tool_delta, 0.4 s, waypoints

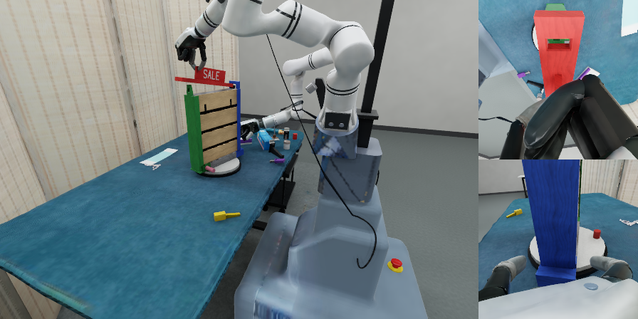R -1 387 1160, -48 25 -84, -86 5 51, 80, tips -5 77 140, -13 144 153, -15 87 76, -34 79 72, -51 80 66. L -152 62 973, 21 94 28, -75 -3 66, 9, tips 0 96 115, 21 111 146, 21 87 84, 37 78 73, 54 80 67. Camera 486, 0 40 92, 100 1 0

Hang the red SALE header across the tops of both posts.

R500500500500500500506t500500500i500499500 L491500504500500500491t500500500i500500500r500500500
